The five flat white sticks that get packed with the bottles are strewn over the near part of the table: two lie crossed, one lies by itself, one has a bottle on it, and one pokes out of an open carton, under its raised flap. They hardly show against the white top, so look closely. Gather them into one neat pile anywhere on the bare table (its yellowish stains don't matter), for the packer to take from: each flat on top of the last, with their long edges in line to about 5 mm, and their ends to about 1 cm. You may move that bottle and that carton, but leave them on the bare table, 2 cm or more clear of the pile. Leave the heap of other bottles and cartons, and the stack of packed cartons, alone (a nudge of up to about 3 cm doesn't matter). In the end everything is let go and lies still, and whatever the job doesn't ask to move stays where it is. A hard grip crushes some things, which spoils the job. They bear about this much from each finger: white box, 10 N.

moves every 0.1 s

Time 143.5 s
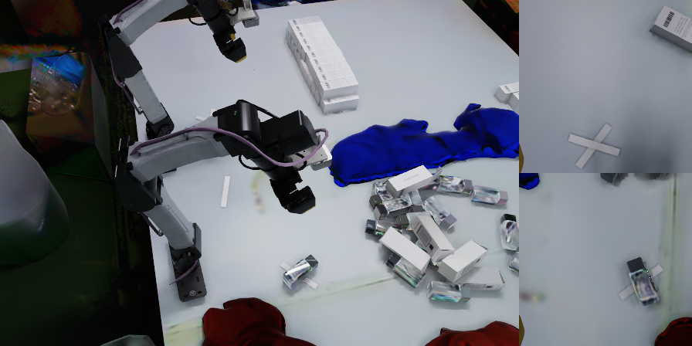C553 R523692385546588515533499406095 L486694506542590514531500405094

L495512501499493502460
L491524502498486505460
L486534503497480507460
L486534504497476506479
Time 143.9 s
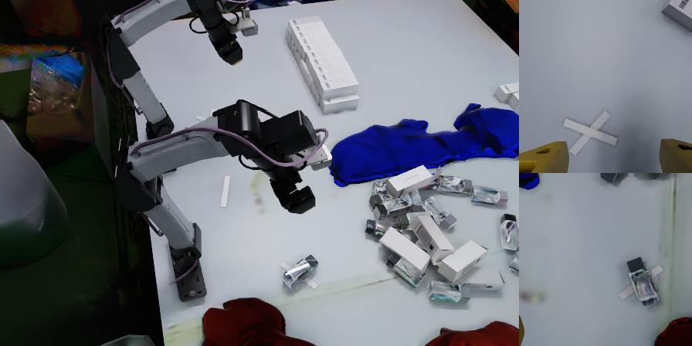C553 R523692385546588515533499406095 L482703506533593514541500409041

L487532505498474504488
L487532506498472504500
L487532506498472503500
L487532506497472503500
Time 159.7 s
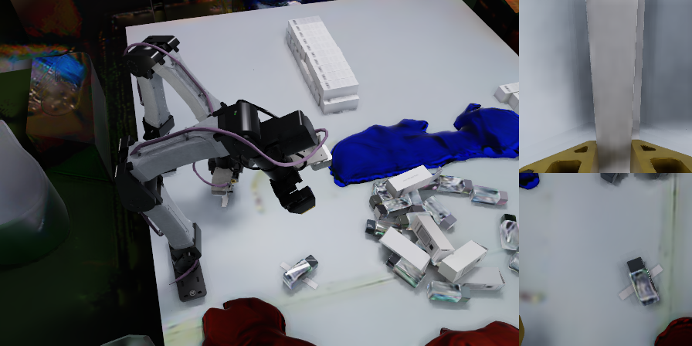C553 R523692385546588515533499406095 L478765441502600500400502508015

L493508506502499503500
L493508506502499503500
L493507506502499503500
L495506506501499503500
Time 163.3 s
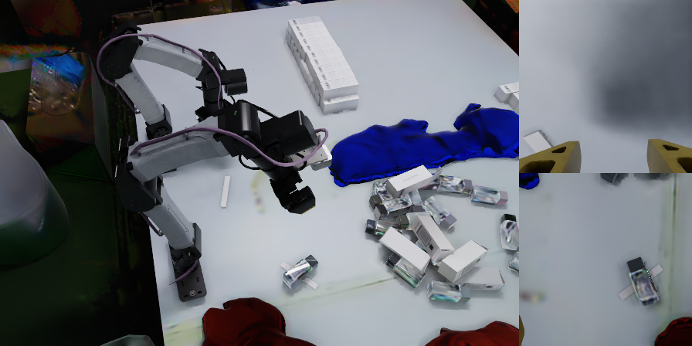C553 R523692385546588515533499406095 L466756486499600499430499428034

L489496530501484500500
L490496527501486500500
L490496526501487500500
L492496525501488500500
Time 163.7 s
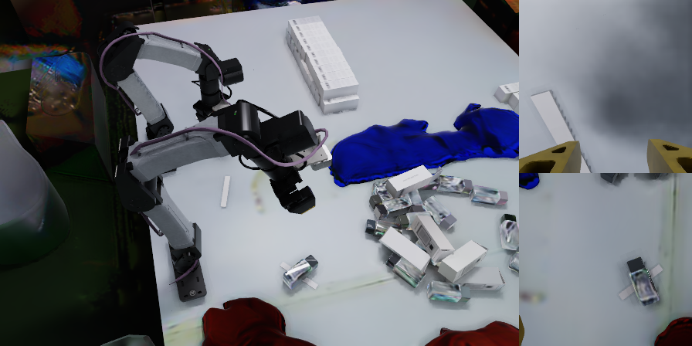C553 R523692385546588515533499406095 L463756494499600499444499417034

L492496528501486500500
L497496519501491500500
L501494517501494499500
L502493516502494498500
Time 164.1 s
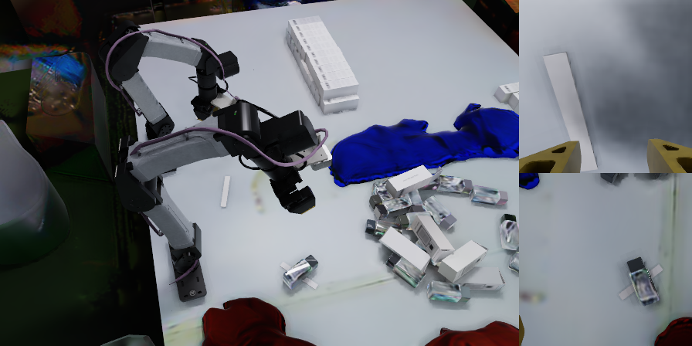C553 R523692385546588515533499406095 L460757500498600498454497411034

L501493518502493498500
L502494516502494499500
L503494515502495499500
L504494514502496498500
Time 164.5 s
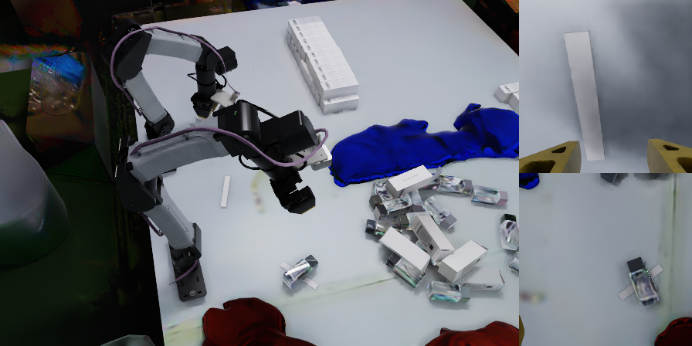C553 R523692385546588515533499406095 L459757504498600497461496408034

L503494514502496498500
L503494514502496498500
L504494512502497498500
L505494509503498498500
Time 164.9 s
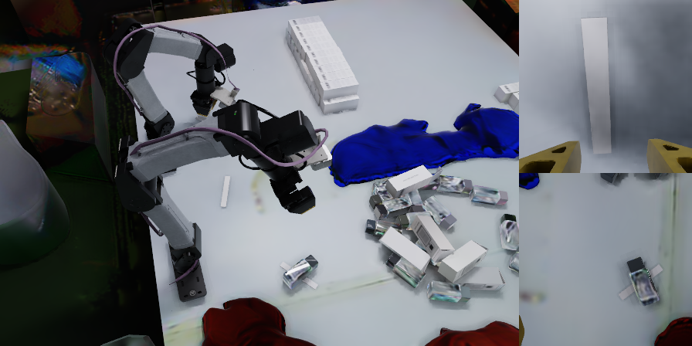C553 R523692385546588515533499406095 L458757506498600497465496406034

L505494507503499498500
L505494506502499498500
L505494506
L505494506
L504495504
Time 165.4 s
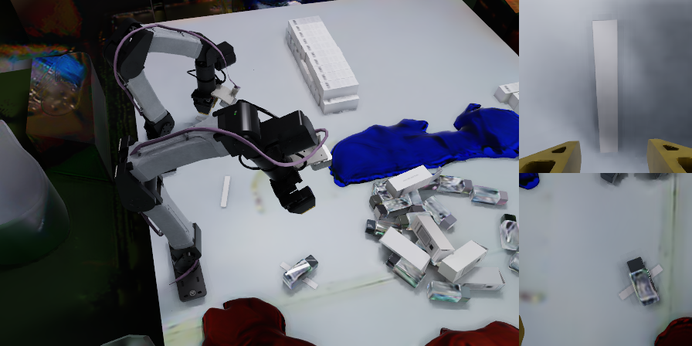C553 R523692385546588515533499406095 L459756507499600498465498406034

L502497502
hold
hold
hold
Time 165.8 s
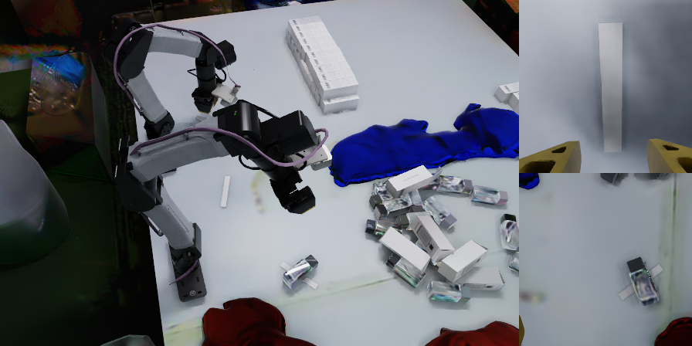C553 R523692385546588515533499406095 L460755508500600499465499406034

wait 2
L499508500
L499516500
L499524500
L497529498
L497527499
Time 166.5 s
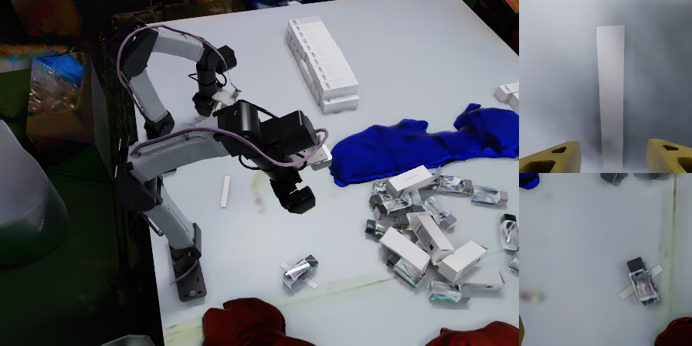C553 R523692385546588515533499406095 L460761508499600498465498406034

L499522500
L500519501
L500517500
L499516499
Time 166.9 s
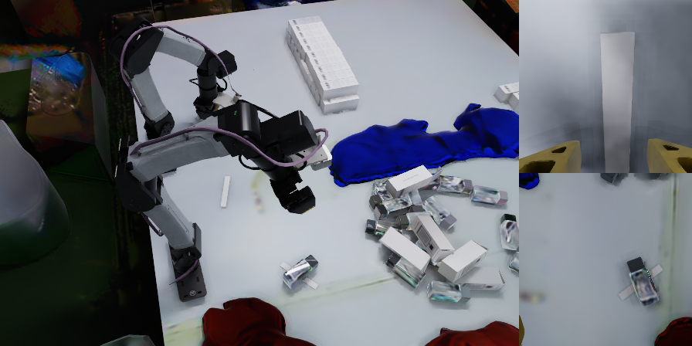C553 R523692385546588515533499406095 L460765508500600499466499406034

L498513498
L497513498
L497513498
L496514497
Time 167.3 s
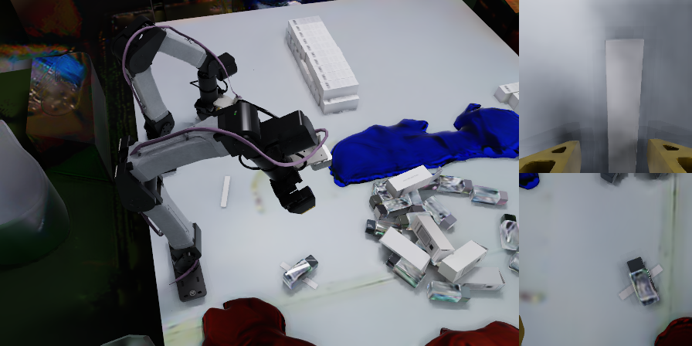C553 R523692385546588515533499406095 L460767509500600499466499406034

L496512497
L496509497
L496507497
L495506496
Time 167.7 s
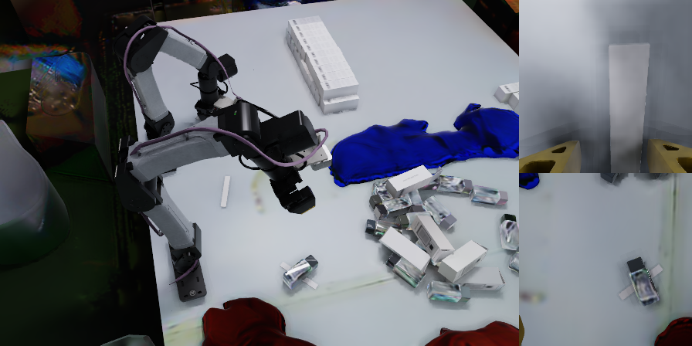C553 R523692385546588515533499406095 L461769509501600500466500406034

L495506496
L496505496
L497504497
L497504498
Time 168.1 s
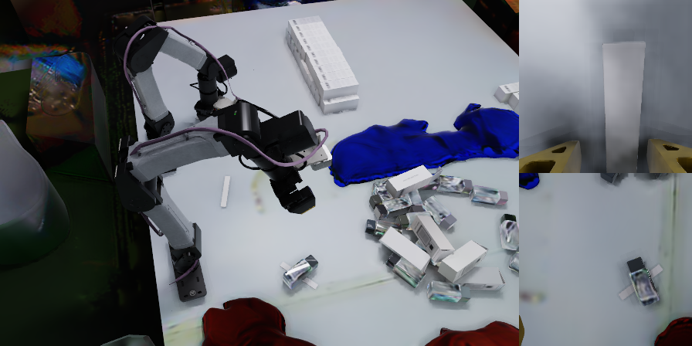C553 R523692385546588515533499406095 L460769508500600499466500406034

L497504497500500501477
L497504497500500501477
L496504496499500501487
L496504497
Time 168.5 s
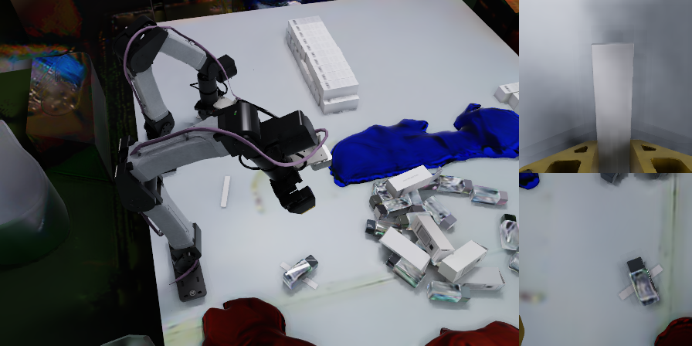C553 R523692385546588515533499406095 L460769509501600500466500406015

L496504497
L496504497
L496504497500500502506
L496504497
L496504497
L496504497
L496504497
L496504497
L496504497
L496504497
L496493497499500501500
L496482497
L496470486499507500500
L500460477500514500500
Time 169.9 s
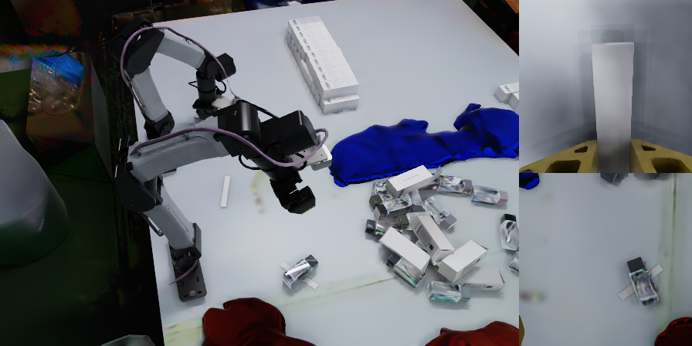C553 R523692385546588515533499406095 L459765507500600499464499407013

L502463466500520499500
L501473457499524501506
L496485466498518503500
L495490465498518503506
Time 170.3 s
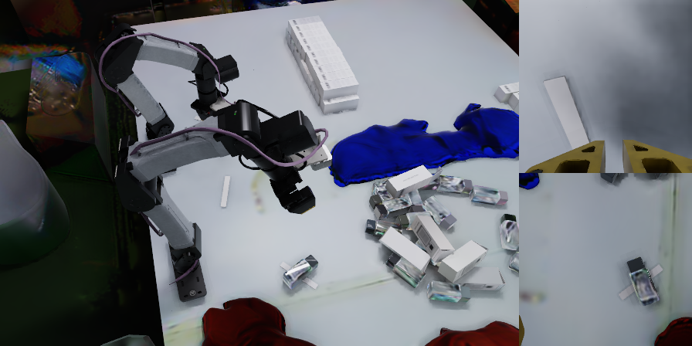C553 R523692385546588515533499406095 L461758496502600500444501417008

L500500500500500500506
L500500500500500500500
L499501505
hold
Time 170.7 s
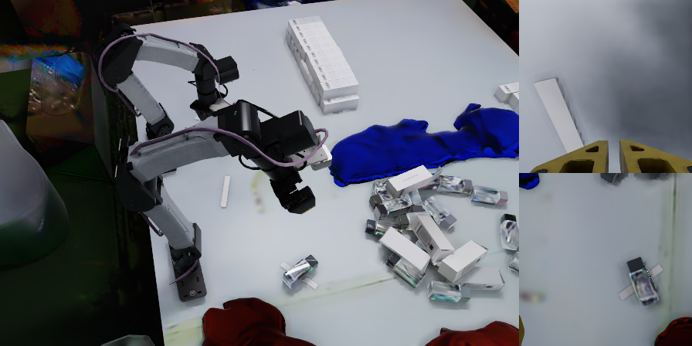C553 R523692385546588515533499406095 L461758495501600499444500417005

L501499499
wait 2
L498502512501495500535
L495505525501488501535
L495505524500489501520
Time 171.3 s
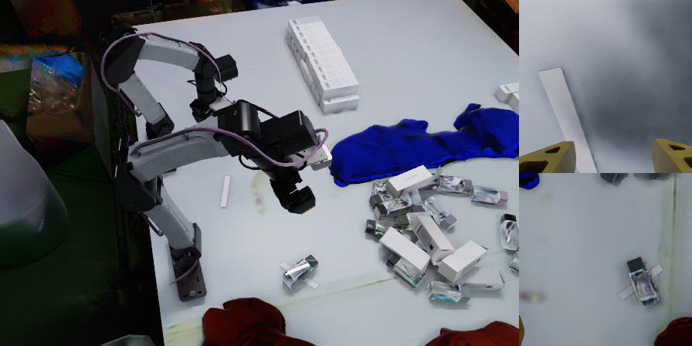C553 R523692385546588515533499406095 L460758497500600499448499414039

L497510524501489500500
L500511521502490499500
L501513522502489499500
L499512518502491500500
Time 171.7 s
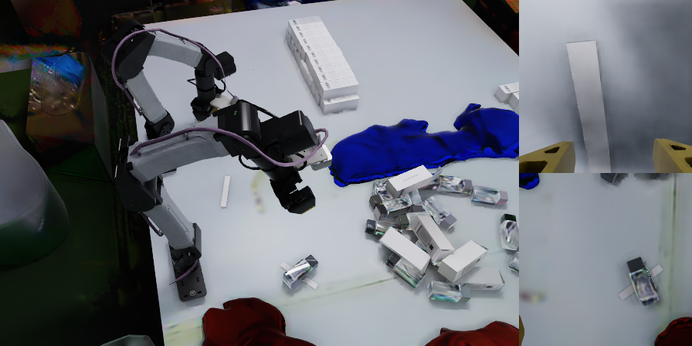C553 R523692385546588515533499406095 L459762504499600498459498409040

L500512512502494500500
L500512507502496500500
L500512504
L499511504
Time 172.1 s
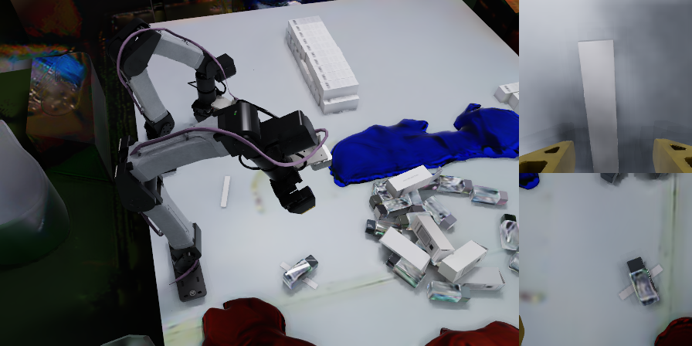C553 R523692385546588515533499406095 L459766506499600499462499407040

L500508504
L500508504
L500509504
L499509503
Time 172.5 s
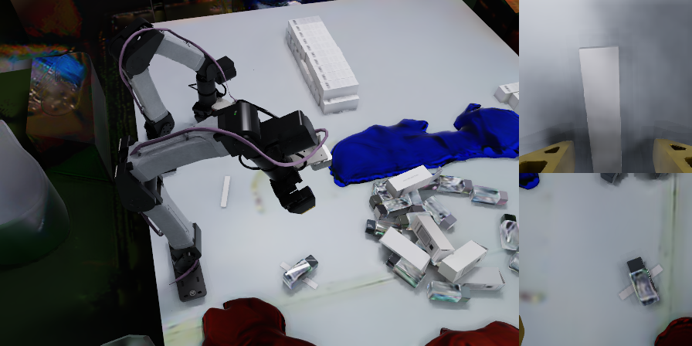C553 R523692385546588515533499406095 L459768506500600499463499407040

L499506503
L499503503
L499502503
L498502503
L498502503
L498502503
L498502503
L498502502
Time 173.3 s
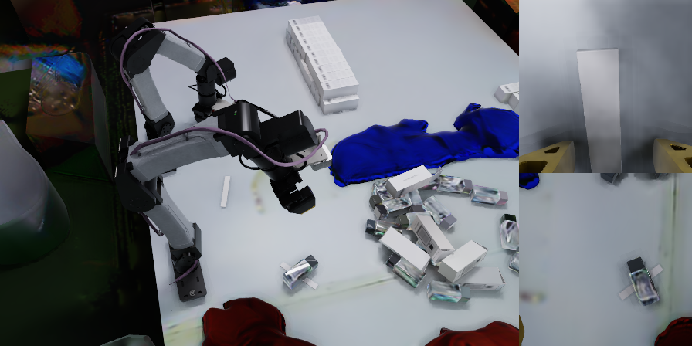C553 R523692385546588515533499406095 L459769506499600499463499407040

L498502502500498500471
L498502503500498500471
L497502501500498501484
L497502501
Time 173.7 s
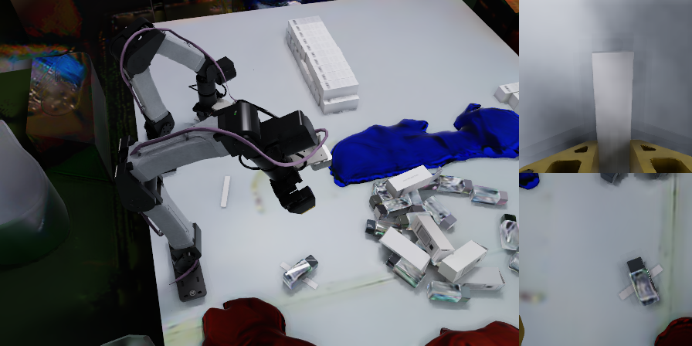C553 R523692385546588515533499406095 L459769506500600500463500407015

L498502501
L498502501
L497502501500499501506
L497502501
L497502501
L497502501
L497502501
L498502501
L497502501
L497502501
L497491501
L498480501
L498468490500506500500
L501459481501513499500
L501465467500520500500
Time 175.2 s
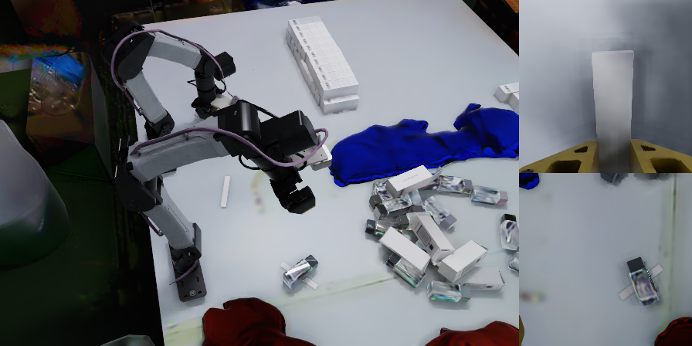C553 R523692385546588515533499406095 L460761503502600501457502410015

L499475458499523502500
L495486468498517504500
L495490468498516503500
L496492465499517502500
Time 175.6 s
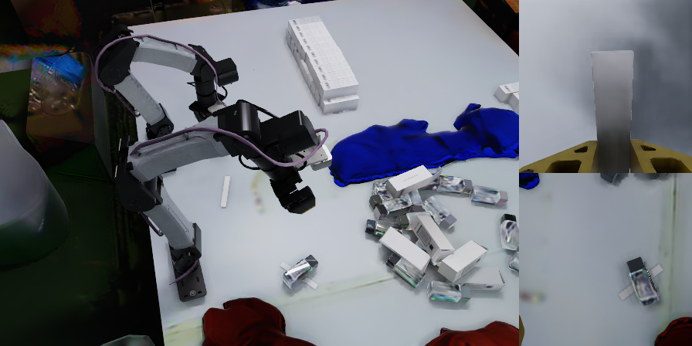C553 R523692385546588515533499406095 L461757492501600500438501421015

L498493470499515501500
L496495467500514501500
L495497465499514502500
L496498470499513502500
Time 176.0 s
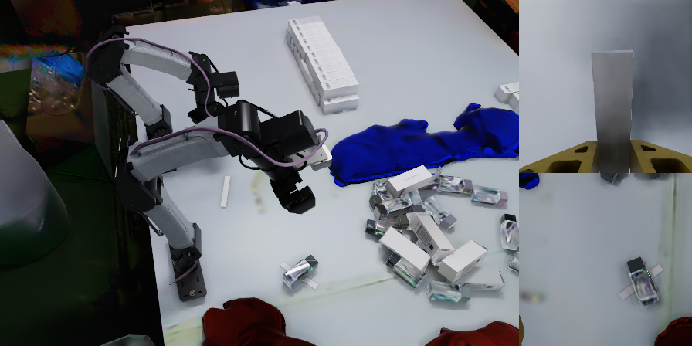C553 R523692385546588515533499406095 L462756481501600500423501437015

L496497470500512502500
L497496467500513501500
L497496471500512501500
L499495470500512501500
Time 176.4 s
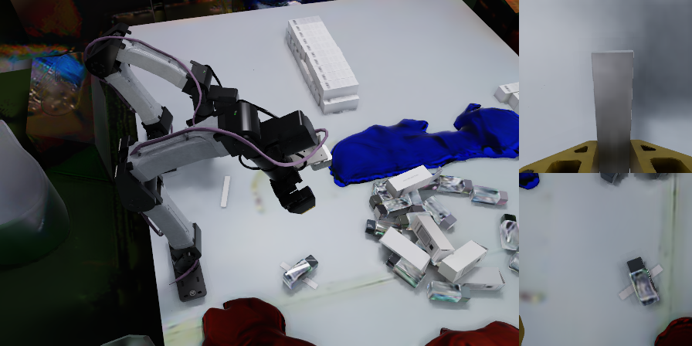C553 R523692385546588515533499406095 L461756470500600500413500451015

L501495468500513500500
L502494472500512500500
L505493470500512499500
L507492466499514499500
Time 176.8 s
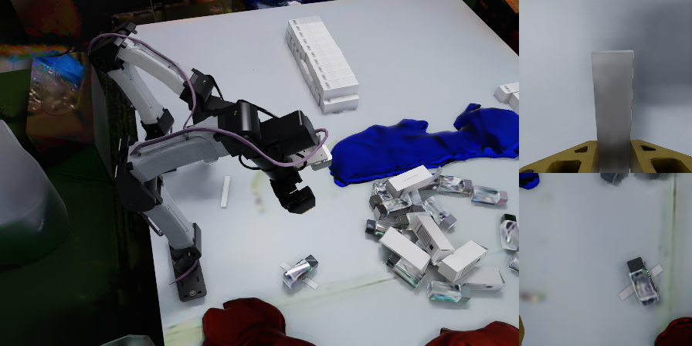C553 R523692385546588515533499406095 L461756461498600501406498467015

L507492470499512498500
L508492467499513498500
L509492464498514498500
L508493468498513498500
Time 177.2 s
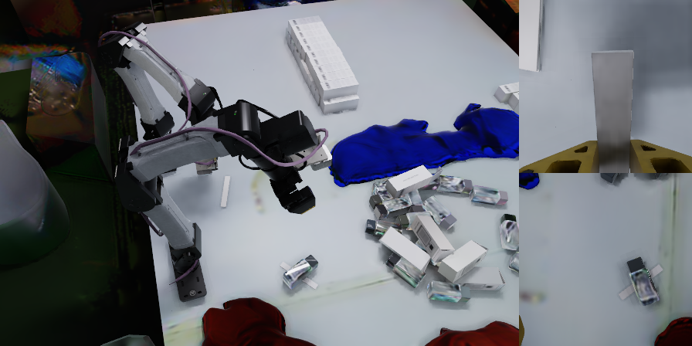C553 R523692385546588515533499406095 L461755452497600501402498482015

L510494467498513497500
L510495468498513498500
L511495466498514498500
L514499472498511498500
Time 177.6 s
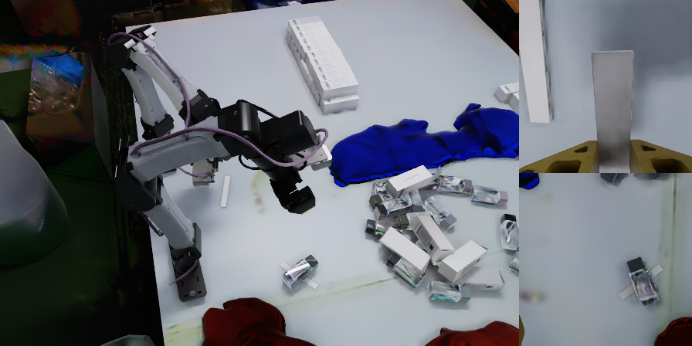C553 R523692385546588515533499406095 L463755442497600502400497498015

L514501479498507497500
L515503483498506498500
L514502485497505497500
L514500486497505497500
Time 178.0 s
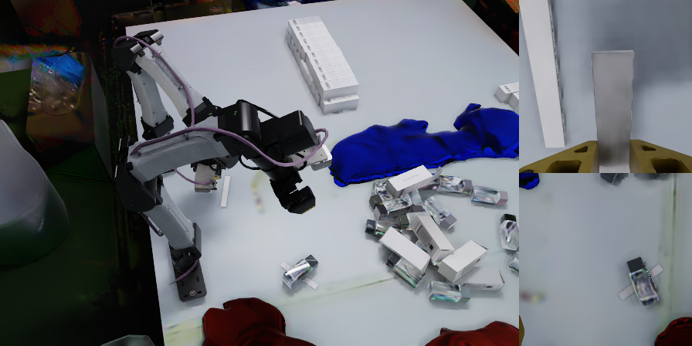C553 R523692385546588515533499406095 L465757438497600502400497502015

L513499487497504497500
L512499487498504498500
L512500487498504498500
L511500487498504498500
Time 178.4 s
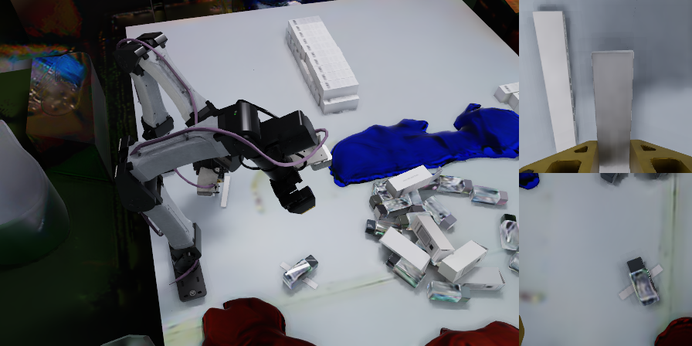C553 R523692385546588515533499406095 L467759436498600502400498504015

L509498489498504498500
L508496491498503498500
L506495493498503498500
L506495494498503498500
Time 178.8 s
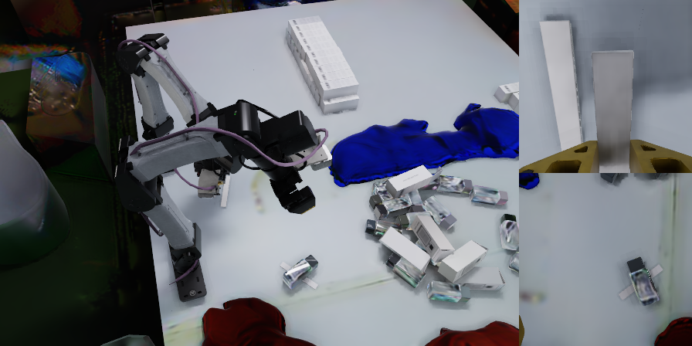C553 R523692385546588515533499406095 L468759436498600501400498505015

L505496494498502498500
L505496494498502498500
L504496495
L503497496
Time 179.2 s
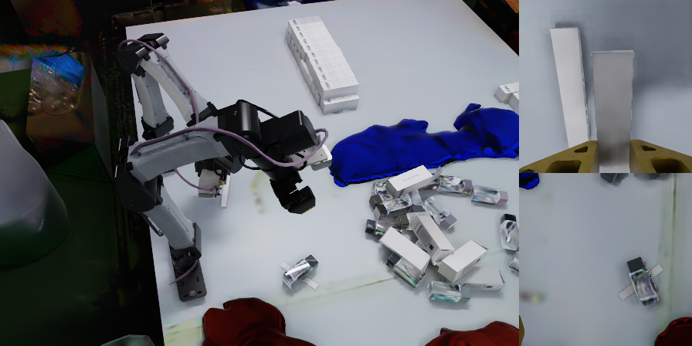C553 R523692385546588515533499406095 L469759435499600500400499507015

L501499498
hold
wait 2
L506505499
L512509498
